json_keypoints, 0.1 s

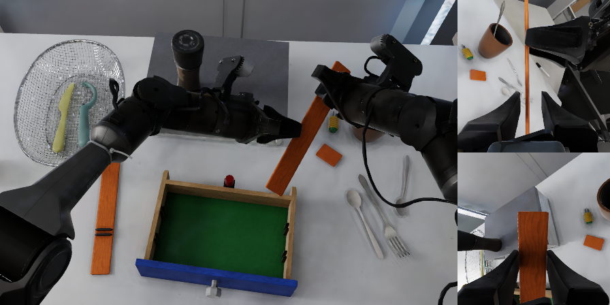R 456 -163 248, 65 33 -69, -20 -79 -58, 33. L 400 -92 235, 11 -91 -39, -56 -38 73, 26. Camera 5 7 861, 49 -1 -87, 2 -100 3
{"right": {"points": [378.4, -202.7, 330.5, 461.4, -141.5, 263.7, 450.6, -183.6, 232.9]}, "left": {"points": [386.5, 17.9, 281.9, 387.0, -100.7, 252.4, 413.2, -83.0, 218.4]}}

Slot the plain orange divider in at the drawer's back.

{"right": {"points": [378.3, -202.8, 330.7, 458.1, -154.8, 254.3, 454.0, -170.6, 242.7]}, "left": {"points": [393.2, -1.1, 275.6, 397.2, -119.7, 246.7, 422.9, -101.6, 212.8]}}
